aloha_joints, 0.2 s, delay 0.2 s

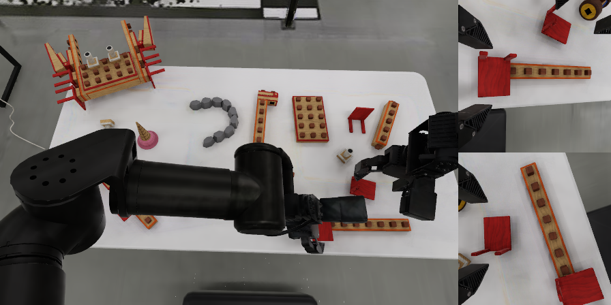R joints -102 -51 129 -91 18 -31 49, 419 -282 77, 0 0 -100, 28 96 0, 85. L joints 105 159 80 -107 68 49 1, 308 -132 56, 0 -50 -86, -100 -1 0, 79. Camera 213 86 740, 39 1 -92, 2 -100 0
[1.824, 2.782, 1.388, -1.865, 1.187, 0.860, 0.015, 0.77, -1.780, -0.893, 2.255, -1.581, 0.313, -0.535, 0.861, 0.83]

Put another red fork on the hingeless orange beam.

[1.824, 2.782, 1.388, -1.865, 1.187, 0.860, 0.015, 0.77, -1.752, -0.881, 2.239, -1.561, 0.337, -0.547, 0.848, 0.83]
